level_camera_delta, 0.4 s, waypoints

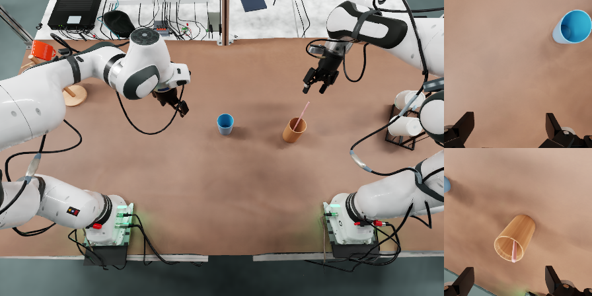R 372 796 547, -23 87 -44, 90 36 24, 89. L -197 761 448, 0 100 0, 84 0 -54, 89. Camera 1038, -1 93 36, 100 1 0

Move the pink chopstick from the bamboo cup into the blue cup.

R497535478499500501471 L500500500500500500501
